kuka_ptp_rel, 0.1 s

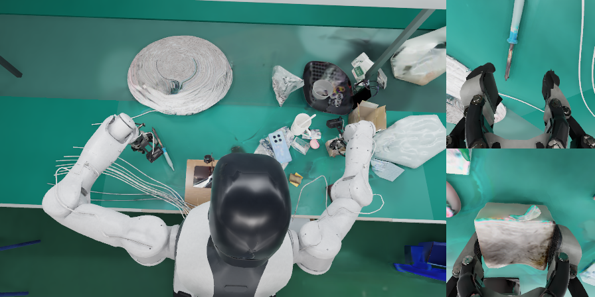R joints -26 -47 41 -30 -36 -31 70, 477 -531 22, 5 2 -100, 27 -96 0, 88. L joints 11 -17 -6 -93 144 -54 53, 399 380 157, 5 -20 -98, -68 71 -18, 57. Camera 20 40 1330, 31 0 -95, 4 -100 1

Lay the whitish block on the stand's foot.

R: PTP_REL {A1 0.05, A2 0.79, A3 -1.85, A4 -0.96, A5 1.91, A6 0.63, A7 -0.44}
R: GRIP(47.4)
L: GRIP(56.2)
